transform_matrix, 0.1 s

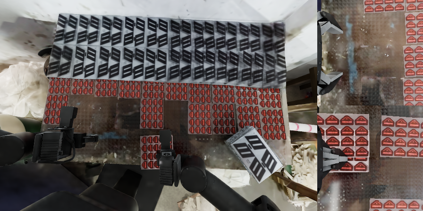R 192 -121 23, 14 3 -99, 42 -91 3, 0. L 117 242 87, 6 2 -100, 34 -94 0, 94. Camera 275 -50 751, 15 7 -99, 39 -92 0
right matrix: 0.897 0.418 0.143 0.192 0.418 -0.908 0.031 -0.121 0.143 0.032 -0.989 0.023; gripper: 0.000
left matrix: 0.938 0.340 0.061 0.117 0.339 -0.940 0.023 0.242 0.065 -0.001 -0.998 0.087; gripper: 0.094

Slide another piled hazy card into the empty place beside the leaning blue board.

right matrix: 0.898 0.418 0.137 0.183 0.417 -0.908 0.036 -0.097 0.139 0.025 -0.990 0.022
left matrix: 0.938 0.340 0.061 0.117 0.339 -0.940 0.023 0.242 0.066 -0.001 -0.998 0.087
